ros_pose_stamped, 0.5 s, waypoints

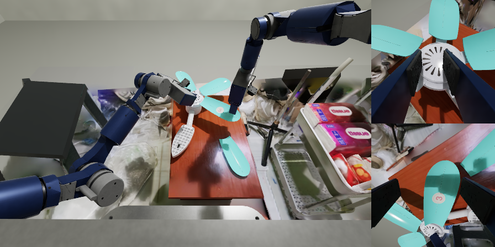R 628 -205 156, 17 -8 -98, -88 43 -19, 86. L 722 -27 114, 57 -50 -65, -71 -70 -7, 28. Base. Camera 120 -2 640, 63 0 -77, 0 -100 1
right_pose: {position: {x: 0.6277, y: -0.2048, z: 0.1556}, orientation: {x: -0.525, y: 0.845, z: -0.081, w: 0.053}}
right_gripper: {position: 0.0858}
left_pose: {position: {x: 0.7222, y: -0.0269, z: 0.1140}, orientation: {x: 0.834, y: -0.362, z: 0.396, w: 0.128}}
left_gripper: {position: 0.0282}
base: {forward: 0.0000, left: 0.0000, turn_left: 0.000}

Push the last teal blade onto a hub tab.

right_pose: {position: {x: 0.6244, y: -0.2086, z: 0.1619}, orientation: {x: -0.526, y: 0.845, z: -0.081, w: 0.052}}
right_gripper: {position: 0.0860}
left_pose: {position: {x: 0.7212, y: -0.0225, z: 0.1160}, orientation: {x: 0.830, y: -0.368, z: 0.402, w: 0.115}}
left_gripper: {position: 0.0293}
